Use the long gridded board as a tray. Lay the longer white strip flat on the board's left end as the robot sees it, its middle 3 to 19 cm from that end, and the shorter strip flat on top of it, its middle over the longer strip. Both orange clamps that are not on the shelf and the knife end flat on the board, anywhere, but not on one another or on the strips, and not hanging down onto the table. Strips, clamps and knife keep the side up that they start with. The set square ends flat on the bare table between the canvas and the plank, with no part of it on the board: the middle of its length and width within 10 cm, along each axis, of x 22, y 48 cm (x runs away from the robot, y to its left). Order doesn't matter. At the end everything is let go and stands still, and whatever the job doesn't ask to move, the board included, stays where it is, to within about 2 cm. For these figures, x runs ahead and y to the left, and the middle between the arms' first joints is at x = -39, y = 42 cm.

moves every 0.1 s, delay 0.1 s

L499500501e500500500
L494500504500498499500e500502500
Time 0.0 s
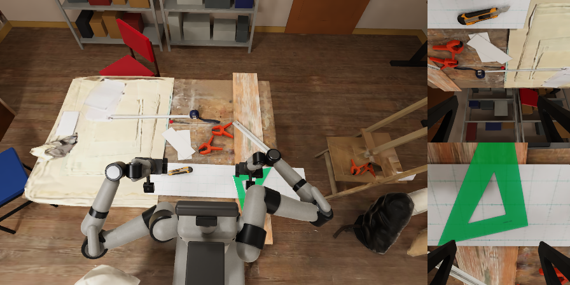C559 R548793375500600499400500505089e604733313 L438745371501583556400499502089e396738285

L489500507501495497500e500503501
L482497513502492496500e501505501
L477497516502490494500e501507503
L472497519502488492500e501508504
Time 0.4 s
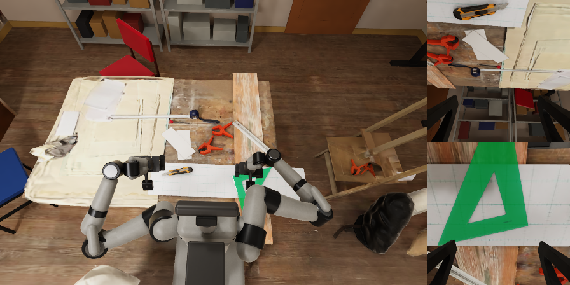C559 R548793375500600499400500505089e604733313 L434746374500583556400504495089e396740285

L468498521502486491500e501510504
L465501522502485490500e501511506
L462504523502484490500e502513507
L459507524502483489500e503514508
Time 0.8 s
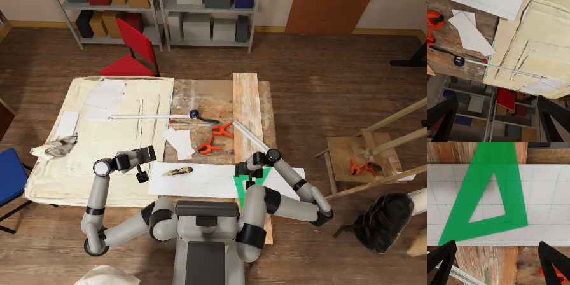C559 R548793375500600499400500505089e604733313 L423746382500582557403514479089e396743287

L459512525501483488500e503514511
L460517526500483487500e504515513
L463523526500483487500e505516515
L467528527499484487500e506517517
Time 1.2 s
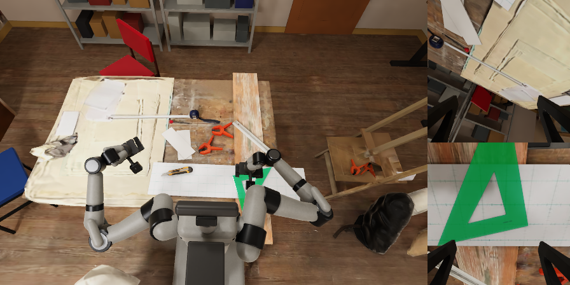C559 R548793375500600499400500505089e604733313 L405753394500583556417531453089e398749293

L473535527497485487500e507516520
L480539528496486488500e508515522
L489542529496488489500e509514524
L498545530494490490500e510513526
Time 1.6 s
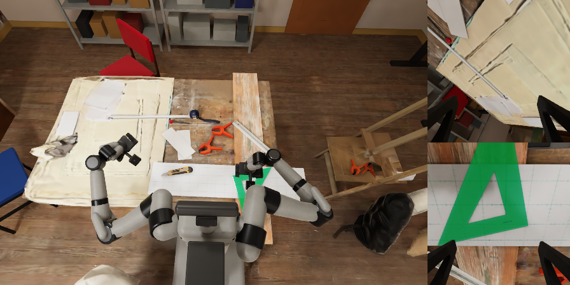C559 R548793375500600499400500505089e604733313 L396770405503586551436540435089e401756301

L508547531493492491500e511512529
L517545532493494493500e512510530
L526543532493496495500e513508530
L533541531493498497500e514506531
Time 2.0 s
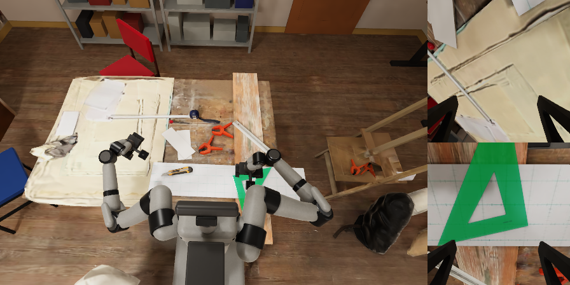C559 R548793375500600499400500505089e604733313 L400791417507591540448538424089e405760312

L539537529494500499500e515504531
L543533527494502501500e515501530
L545529525494504503500e516499530
L545523523496505505500e516497529
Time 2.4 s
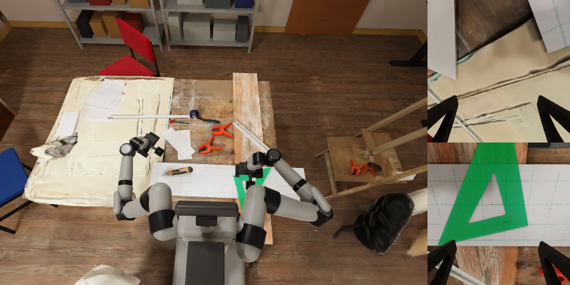C559 R548793375500600499400500505089e604733313 L417807427507595530447529420089e411761323

L545518521497506506500e516496527
L544516518497507507500e516494526
L540512516499507508500e515493524
L536508515500507508500e514493520
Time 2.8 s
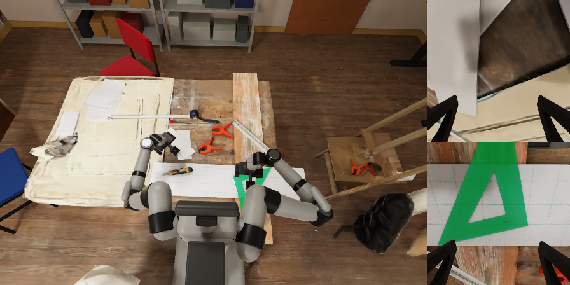C559 R548793375500600499400500505089e604733313 L435816433500597524438519424089e418760334

L531505512500506508500e513493518
L527503510501506508500e512494515
L523502509501506507500e510494513
L518502507501504505500e508495510
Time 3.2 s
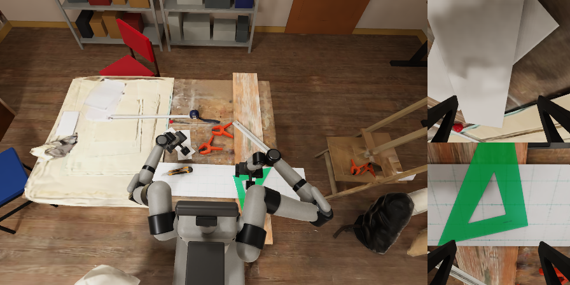C559 R548793375500600499400500505089e604733313 L447819437491597524430511430089e423757340

L513501505501503504500e506496507
L507501503501502503500e503498504
L503501501e501499501
hold
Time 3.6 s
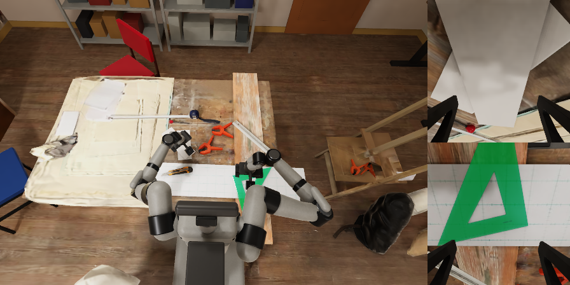C559 R548793375500600499400500505089e604733313 L452819439487596526427509432089e425756343

hold
L500502499
L500502499
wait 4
L500503500
L500505500
L501506500
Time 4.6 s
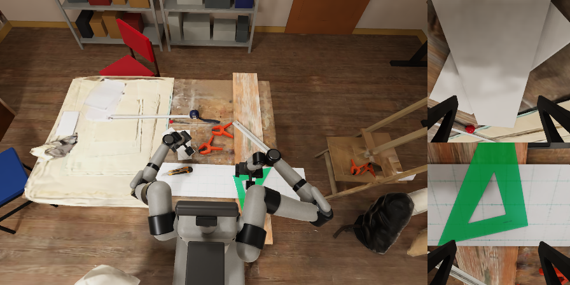C559 R548793375500600499400500505089e604733313 L451820439487596526427508432089e425756343

L502504500
L502504500
L501505500
L502507499
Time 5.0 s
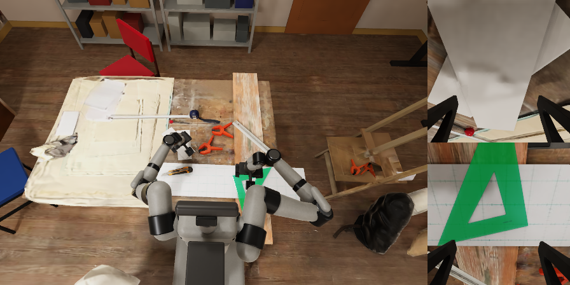C559 R548793375500600499400500505089e604733313 L451822439487596526427508432089e426756343

L502505499
L502505499
L501506500
L501507499
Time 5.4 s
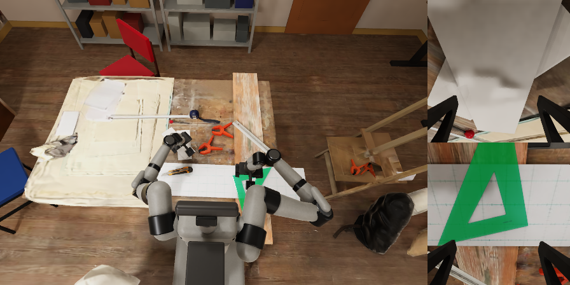C559 R548793375500600499400500505089e604733313 L451823439487596526427509432089e426756344

L502506499
L502506499
L501507499
L501507499
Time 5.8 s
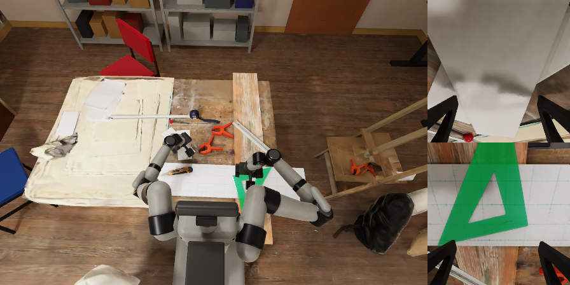C559 R548793375500600499400500505089e604733313 L451825440487595527427509432089e427757344

L502507499
L502507499
L502507498
L500500500500500500500
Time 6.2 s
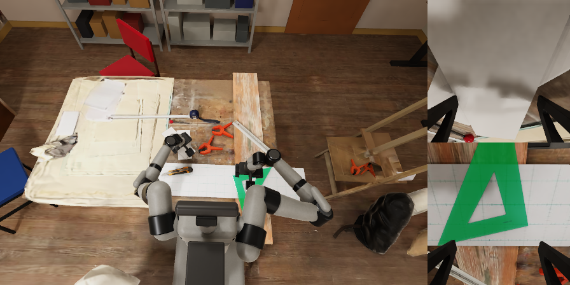C559 R548793375500600499400500505089e604733313 L451826441487595528427509432089e428757345

L500500500
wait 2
L502500500
L503499502498500499500
L503499502
L505500502
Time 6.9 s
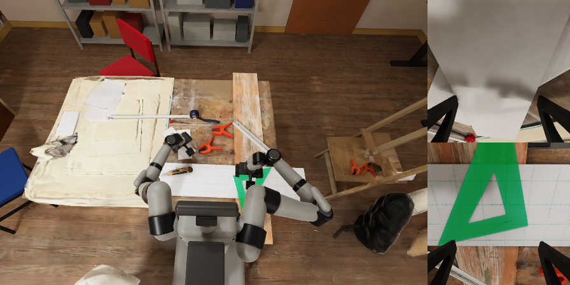C559 R548793375500600499400500505089e604733313 L452826441487595527427509433089e429756345

L505499503
L503500502
L503501502498500501500
L503501502497500502500
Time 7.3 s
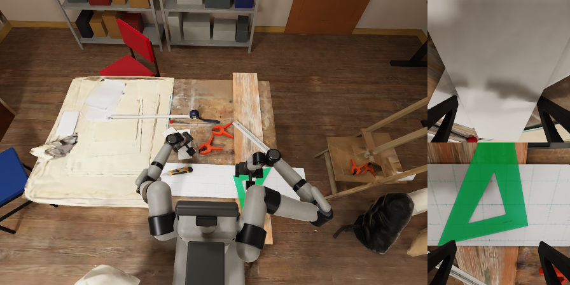C559 R548793375500600499400500505089e604733313 L453826442487596526427508432089e431756347

L503502501497500503500
L502501501497500503500
L502502500497500503500
L501503499497500503500
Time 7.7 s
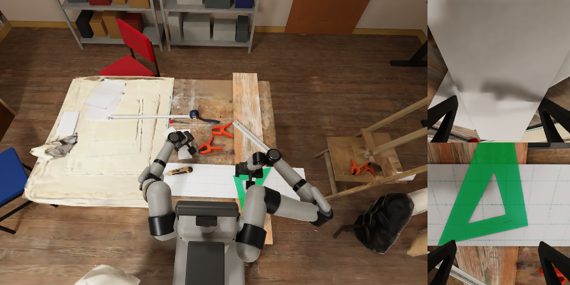C559 R548793375500600499400500505089e604733313 L454826443484596523427504432089e433754349

L501503499
L501502498
L500502498
L500502497
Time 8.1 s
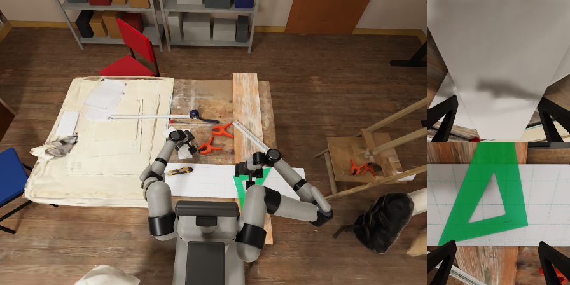C559 R548793375500600499400500505089e604733313 L454826444482596522427502432089e435753351

L501502497
L500502497
L500502498
L500502498
L500502498
L500502498
L501502499
L501501499
L500501499
L500501499499500500460
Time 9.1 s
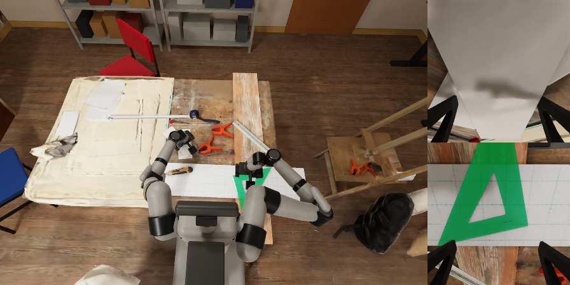C559 R548793375500600499400500505089e604733313 L454826444481596521427501432089e435753351

L500501499499500500460
L498501499500500500460
L498501499500500500460
L500501499500500500460
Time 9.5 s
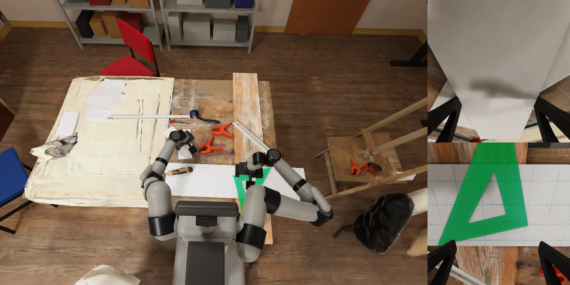C559 R548793375500600499400500505089e604733313 L454826444481596521426501432081e435753351

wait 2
L500490500
L500479500
L499473502
L498469507
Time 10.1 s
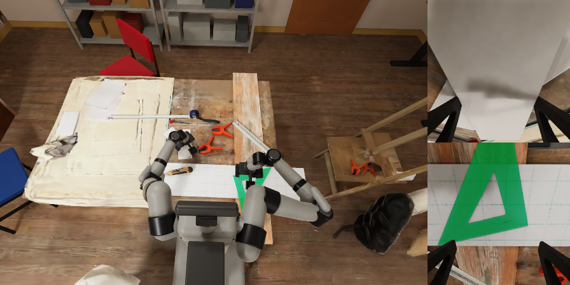C559 R548793375500600499400500505089e604733313 L455824441481597518426499432081e434754350

L498478508
L498485508
L498488508
L498489509
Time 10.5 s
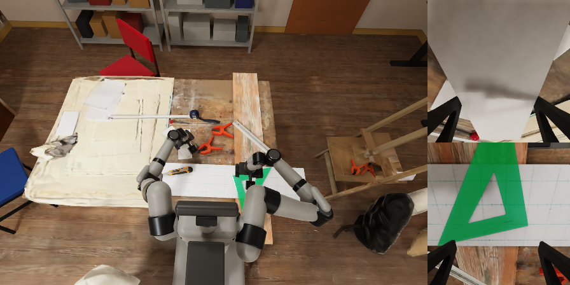C559 R548793375500600499400500505089e604733313 L455820441481597518426498433081e432753349

L499489509
L500488509503499500490
L500491507
L500495504
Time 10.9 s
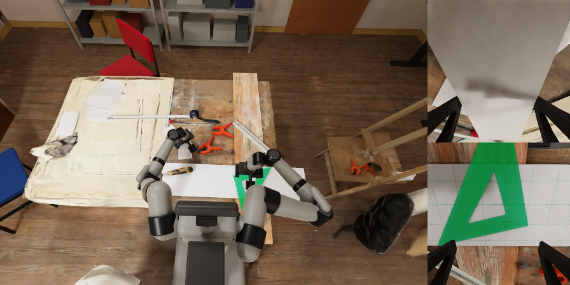C559 R548793375500600499400500505089e604733313 L454819442481596519426499433081e432753349

L500497502
L500498502
L500498501
hold
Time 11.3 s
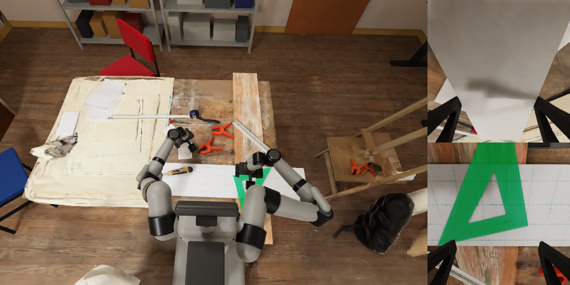C559 R548793375500600499400500505089e604733313 L455818442481596520426499432081e432752350

hold
hold
hold
L499483494500497500490
L499464487500493500490
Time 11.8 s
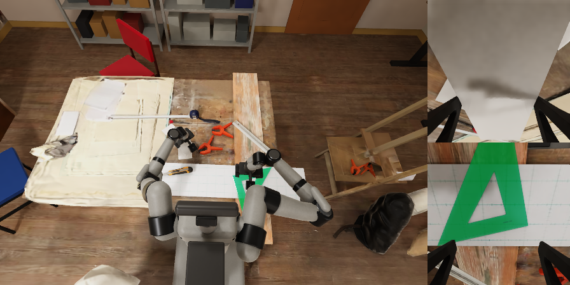C559 R548793375500600499400500505089e604733313 L455817442481596520427500432081e431752349

L498452483500491499490
L496451479499490500490e472484490
L496456471499489500490e468477489
L495457467499489501490
